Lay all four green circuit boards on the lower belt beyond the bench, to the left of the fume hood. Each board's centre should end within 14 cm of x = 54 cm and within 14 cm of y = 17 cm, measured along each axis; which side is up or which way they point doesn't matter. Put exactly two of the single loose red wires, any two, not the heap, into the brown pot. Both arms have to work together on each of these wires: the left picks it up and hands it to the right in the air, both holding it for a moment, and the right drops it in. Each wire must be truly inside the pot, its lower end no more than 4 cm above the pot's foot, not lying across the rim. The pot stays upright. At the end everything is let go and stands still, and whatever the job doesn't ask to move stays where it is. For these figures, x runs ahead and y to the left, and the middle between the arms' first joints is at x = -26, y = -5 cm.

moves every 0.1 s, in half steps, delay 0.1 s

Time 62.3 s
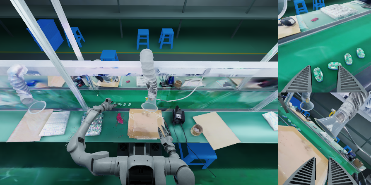C550 R548774374474521594573440533030e558735209 L427795452531565569587510451064e382722313

R458492502517474477500 L508482462501534520500
R458490502519474477500 L508478464501534518500
R458490502519474477500 L510480464501534518500
R458492502519472477500 L510480464501534518500
R458490502519472477500 L512480463501534518500
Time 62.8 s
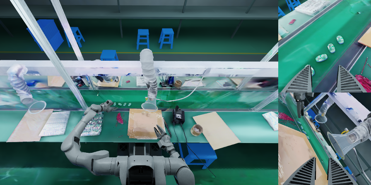C550 R537772374457514589550422537030e569741214 L431793441540572557564523427064e379712311

R458490502519474477500e536530534 L512480465501534518500e496486498
R458490502519474477500e536530536 L514482465501534518500e498492500
R458492502519474477500 L518486461499534516500
R458492502517474477500 L518486459499534518500
R460490502519474477500 L514482465501534518500
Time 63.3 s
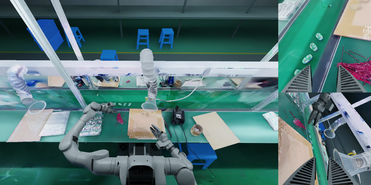C550 R526771374439511579525408532030e580748223 L435790429543580542533530411064e378708311

R460492500519474475500 L516484465501534516500
R460492502519474477500 L516486465501534516500
R458492502519472477500 L516490463501534518500
R460492502517472475500 L516492463501534518500
R460494500517474475500 L516496461501536518500
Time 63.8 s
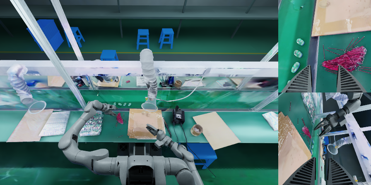C550 R515769374425514565499402520030e590753235 L438789419540587529499532405064e378705313

R460494500519474475500 L518498463501536516500
R474496501513484487500 L520500463499536516500
R490498500504494496500 L518500461499536518500
R496500498 L520500463501536516500
R496500498 L520500463501534516500
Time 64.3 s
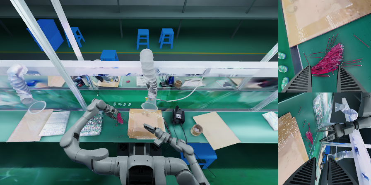C550 R509769374419518556484402509030e597756245 L442791407533593515464527411064e379704317

R496500498 L516496467501534518500
R496500498 L511484477505534518500
L513478483507534516500
L515482477505536516500
L515484477503536518500
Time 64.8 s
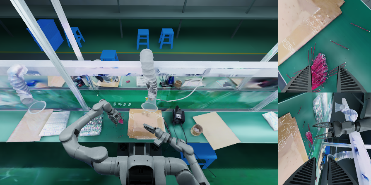C550 R509768374419518556484402509030e597756245 L447795394521598504435517426064e381695322

L517482481505536518500
L519478485507536516500
L517484481503532514500
L514486491504522508500
L510494500504514506500
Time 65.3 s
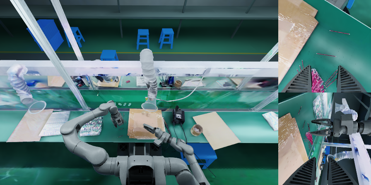C550 R509768374419518556484402509030e597756245 L450795385507600500414506449064e386685329

L506510494502510506500e513478515
L506512494502510504500e515476515
L508498506504508502500
L506500504502506502500
L506506498502504502500
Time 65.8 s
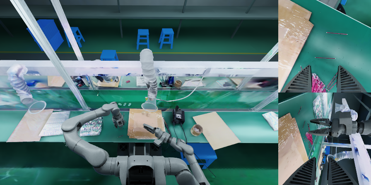C550 R509768374419518556484402509030e597756245 L451798383503600500410502456064e388681332

L504508496502504502500e513476511
L504510496500504502500e517468513
L507492512504504502500
L506494508
L504498502
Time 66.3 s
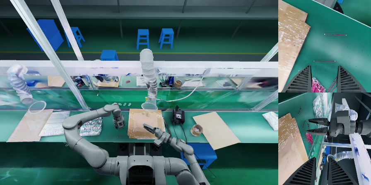C550 R509768374419518556484402509030e597756245 L452800382500600500408500460064e391677335

L502498504e506484502
L502498504e506486502
L506492510
L504496506
hold
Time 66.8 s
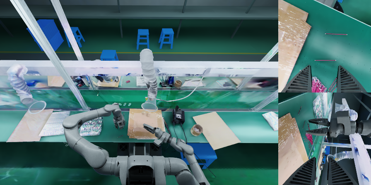C550 R509768374419518556484402509030e597756245 L452800383500600500408500460064e392676335

hold
hold
hold
hold
L502502494
L505506486
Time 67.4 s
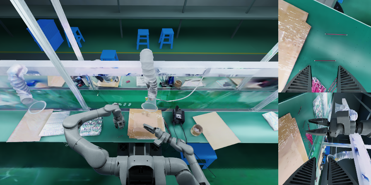C550 R509768374419518556484402509030e597756245 L452800382500600500408500460064e392676335

L505504488
L503506488e508478500
L501508488e510472502
L506494500
L504500500
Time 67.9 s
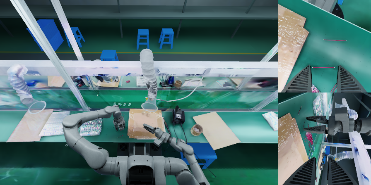C550 R509768374419518556484402509030e597756245 L453802379500600500409500459064e393673335

L502508498
L500508500e514480507
L500506500e516476507
L502494508
L500498504
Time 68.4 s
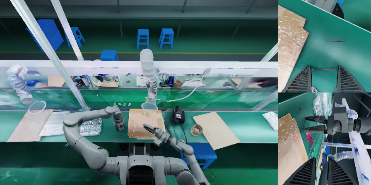C550 R509768374419518556484402509030e597756245 L453803378500600500409500460064e395670336

L500502500
L500504500e514482505
L500504500e516478507
L500498506
L500502504
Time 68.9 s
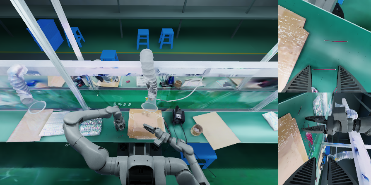C550 R509768374419518556484402509030e597756245 L453803378500600500408500460064e397668337

hold
hold
L498504498e512486505
L498506498e514484505
L500500500
hold
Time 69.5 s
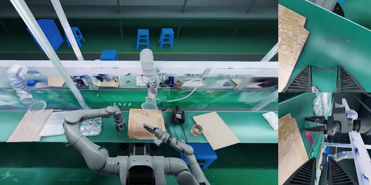C550 R509768374419518556484402509030e597756245 L453804379500600500408500460064e399666338

hold
hold
L500502500500500500480
L500502500500500500480
L496502498500500500490
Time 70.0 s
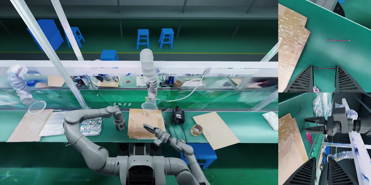C550 R509768374419518556484402509030e597756245 L454803379501600501408501460052e399665338

L496502498500500500494
L496502498500500500494
L496502498500500502494
L496502498500500502504
L496502498
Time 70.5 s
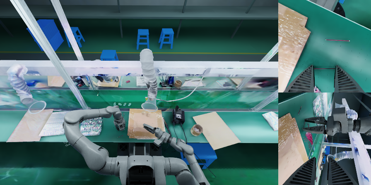C550 R509768374419518556484402509030e597756245 L454803379501600501409501460050e399665338

L496502498
L496502498
L496502498
L496502498
L496502498
L496502498
L498488498
L500474498
L520456499496494498500
L542444502494488496500
L528464505498490498500
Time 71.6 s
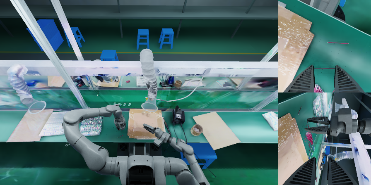C550 R509768374419518556484402509030e597756245 L457797378502600498410501456050e400663337

L532472506496488498500
L552466503492482494500e535472514
L560464507492480494500e541470514
L536476510498488498500
L538476506498488498500
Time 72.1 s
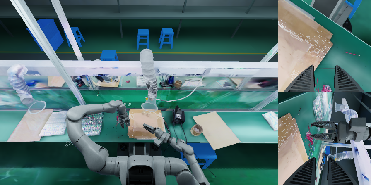C550 R509768374419518556484402509030e597756245 L468789379507600494417502444050e406657339

L554468503494484496500
L560464505492480494500
L534482500494488498500
L536480500494488498500e528484507
L554470501492482494500e534480508
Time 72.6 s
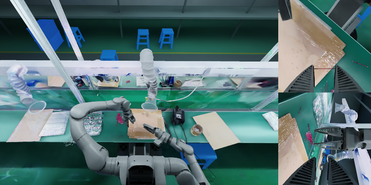C550 R509768374419518556484402509030e597756245 L480782380512599490426502433050e411655341

L562462511494480494500
L538476508498488498500
R492502506 L538478504496488498500
R481504513 L554468501492482494500
R481506521 L560466503492482494500
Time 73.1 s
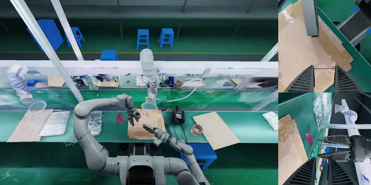C550 R507769373418518555485402509030e597756246 L492774381518597487437502422050e418652343

R491504520 L538482502496488496500
R483504523 L514496501
R473508527
R476504531 L504500496e512490499
R483502527 L504500496e514488499
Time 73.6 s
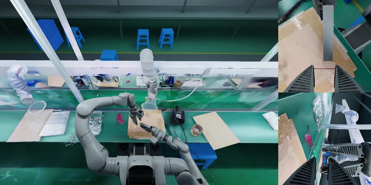C550 R500771377418518555485402509030e595760250 L498771381522597486443501418050e420651343

R491500520 L502496502
R493500518
R491504516
R493502516
R495502514
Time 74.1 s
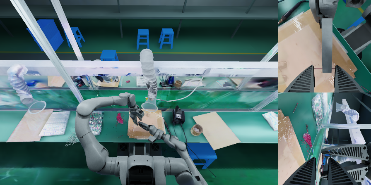C550 R496771381418518555485402509030e593762254 L499771381522597486443501418050e422649343

R495502514
R495502512 Le512490499
R495502512 Le514490497
R497502512 L502496502
R502502510
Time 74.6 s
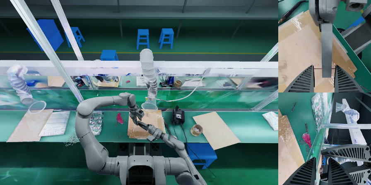C550 R494771382418518555485402509030e592764256 L499771381522597486443501418050e423648342

R504502506
R502500504
R502500504
R502500504
hold
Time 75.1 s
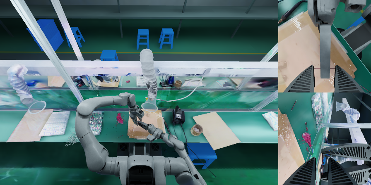C550 R494772383419518555484402509030e592764256 L499771381522597486443501418050e423648342

hold
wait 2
R500498500500500500470
R500498500500500500470
R500498502500500500491
hold
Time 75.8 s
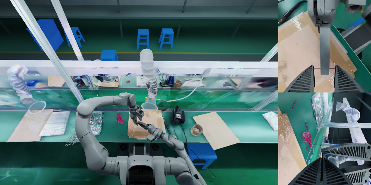C550 R494772383419518556484402509001e591764256 L499771381522597486443501418050e423648342

hold
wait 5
L500500500500500502515
L500500500500500502515
L498500498498500500511
hold
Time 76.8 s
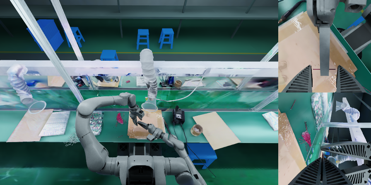C550 R495771384419518556484402509001e592764256 L499771381522597486443501418062e424648342

hold
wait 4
R525498487498502502500 L492478504
R549494476496504502500 L484456505502502500500
R565502479492508504500 L466474500506510502500
R567506483488510507500 L454502490508516504500
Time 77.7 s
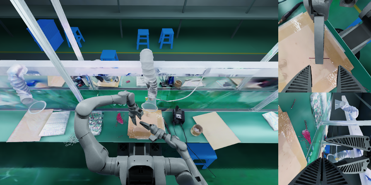C550 R501770382420517558486402511001e593761252 L496767381521597486441501419064e422646341

R573508488488512509500 L445518483508518506500
R544510492492508506500 L468508490506512502500
R544510492490508506500 L470514491506512502500
R564504495488512507500 L457528486508516504500
R574510494486514507500 L451534482508518504500
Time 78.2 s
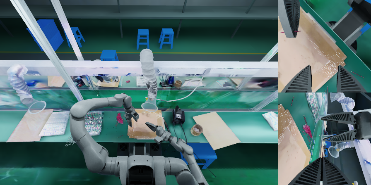C550 R516769381424517563495402520001e595756244 L485771377515598488431502428064e416646337

R544512492492508506500 L472518491506510502500e492492490
R546512492492508506500 L474518491506512502500e494492490
R564504495488512507500 L461524488508518504500
R574506496486514507500 L453532482508518504500
R546510494490508504500 L474516491506510502500
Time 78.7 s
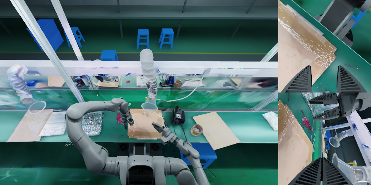C550 R531769380430517569504404528001e596752238 L475779372510599491422502438064e412646335

R548512494492508506500 L474516491506512502500
R566506495490512508500 L461528488508516504500
R576506494486514509500 L453534480508518504500
R546508494490508506500 L474518491506512500500
R548512494492510504500 L476516491504512500500
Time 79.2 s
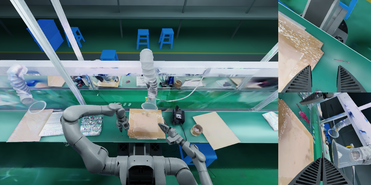C550 R545770380435519574514408536001e597747233 L465786368505600494415501448064e407647332

R566506495490512506500 L461526488508516504500
R578508494486514507500 L455532482508518504500
R546508494490508506500 L476516491506512500500
R546510494490510506500 L486524495504508500500
R568506495488514507500 L478542495506510502500
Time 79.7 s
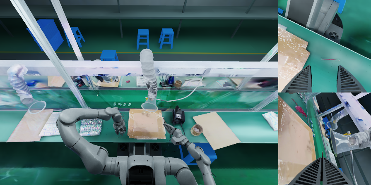C550 R559770379440521577523412541001e598744230 L457792365502600498409501458064e402649330

R582510496486514507500 L473554487504512502500e480536509
R550512496490508504500 L486532493502506502500e478530503
R548510496492510504500 L496512494
R568504495490514508500
R582508494486516507500 L500500504
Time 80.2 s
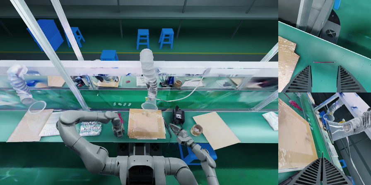C550 R573770379446524581533417546001e600740228 L453800362500600499407500463064e400654332

R550510494490508504500 L500500504
R548510494490508504500 L500500506
R566504495488512507500 Le488508495
R580508496486514507500 Le488510493
R550508496492508504500
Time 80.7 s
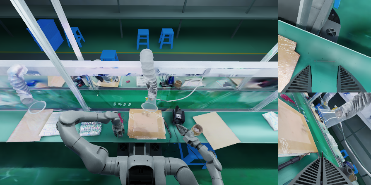C550 R589771378453528584543424549001e602736227 L453800363500600500407500463064e399655332

R548508496492510504500
R564504495488512507500
R580506494486514509500
R550506494490508504500
R548506494490510504500
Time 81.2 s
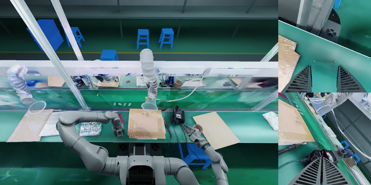C550 R603772378459532585552432551001e605733227 L453800363500600500407500463064e398656331

R564504495488512507500e504500504
R578506494488514509500e506502508 Le490506496
R552500499494510506500 Le490508496
R550500498492510504500
R566498497490512508500
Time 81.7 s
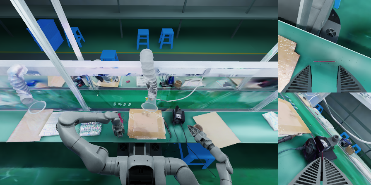C550 R617772377465537586561439551001e606732228 L453800363500600500407500463064e398657331

R578504494486514509500
R548504494490508504500
R546506496492508504500e505506512
R564506495490512508500e509508516
R572500500490514508500
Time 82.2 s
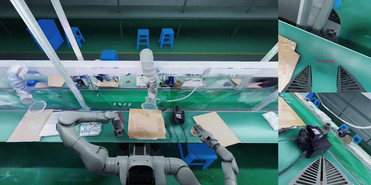C550 R631774376470543585569448550001e609730230 L453800363500600500407500463064e397657331

R548500500492508506500
R528514503496504504500
R518524507
R510528506498502502500
R510518508
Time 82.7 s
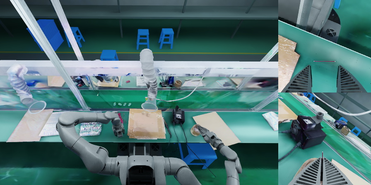C550 R641778376473546585574454549001e612731234 L453800363500600500407500463064e397657331

R510516506
R508512504
R506508504500502500500
R504508502
R504512502
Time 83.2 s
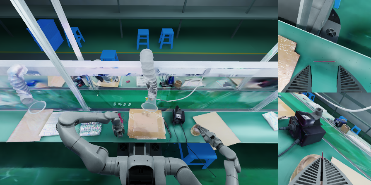C550 R642781377474546585575455548001e612733236 L453800363500600500407500463064e397657331

R506512502
R506508502
R502504502
hold
hold
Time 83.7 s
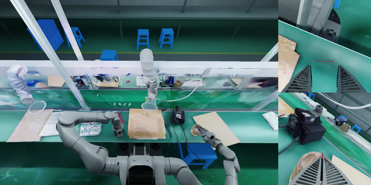C550 R643784378474547585576455548001e612733237 L453800363500600500407500463064e397657331

hold
R502500500500500500530 L502502492
R500500500500500500530 L505506486
R500500500500500500519 L503506488
L503508488
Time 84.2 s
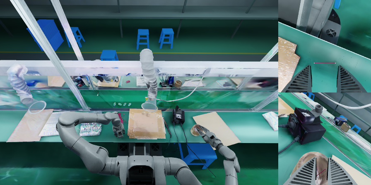C550 R643784378475547585575455548028e612733237 L454800362500600500407500463064e397657331

L505510486
L505510486500502498500
L502510492
L502510496
L502508498
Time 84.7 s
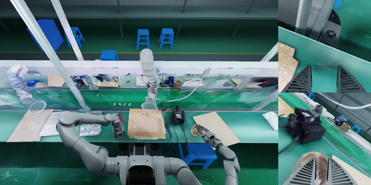C550 R643784378475547585575455548029e612733237 L454802360501600501407501464064e397658332

L500506498
L500504500
L500504500
L500506500e494510502
L500506500e494510502
L498504498
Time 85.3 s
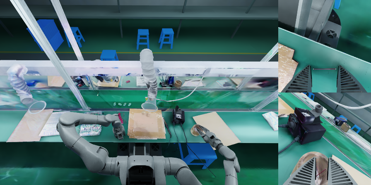C550 R643784378475547585575455548029e612733237 L454803359501600501407501464064e397659332

L498504500
L498504500
L500500500
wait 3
L500500500500500500480
L500500500500500500480
L500500500500500500490
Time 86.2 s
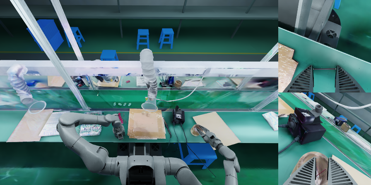C550 R643784378475547585575455548029e612733237 L454803359501600501407501464052e396659332

L500500500500500500495
L500500500500500500495
L500500500500500500495
L500500500500500500505
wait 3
R500472494 L502488500
R501444488 L502476500
R475450485504494496500 L512464505498496498500
R447470485508488492500 L524458509496492496500
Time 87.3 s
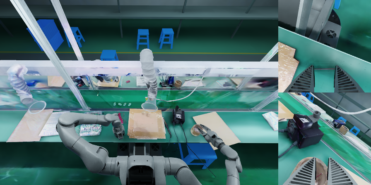C550 R642776377474546585575454548029e612732235 L455801360501600500407501463050e397658331

R440472489510488491500 L523462513496490498500
R438480495512488491500 L533468518496488498500
R434490497513486489500 L541470522494484496500
R428498496513486489500 L543474520492482496500
R452494500510490494500 L527484513496488500500
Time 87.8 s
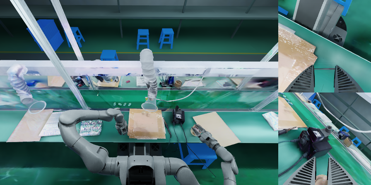C550 R626772376467540585564443551029e607732230 L464791364506600497412504453050e400655332

R452494500510490494500 L527484513496488500500
R438496501512488491500 L541476518492484496500
R426494500514486491500 L547474522492482496500
R452494502510490494500 L527486513494488498500
R452494502510490494500 L527484513494488498500
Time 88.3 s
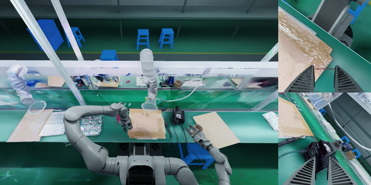C550 R610772375461535585554434552029e603735227 L474785369510599493419504441050e406653336

R438494501512488491500 L541476516492484498500e533488514
R426492500512486491500 L547472522494482498500e537486516
R452492502508490494500 L531482516496490498500
R452494502510490494500e482522503 L531484516496488498500
R436496501512488491500e476528503 L545476516492484496500
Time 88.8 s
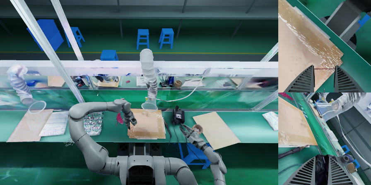C550 R596772375454531584544426551029e600739227 L483780374514599490427503432050e412651339

R428490502514486491500 L549472522492482496500
R452490502510490494500 L529484513494488498500
R452492502510490494500 L529484511496488498500
R436496501512488491500 L543476516494484496500
R426492500514486491500 L549472522492482496500
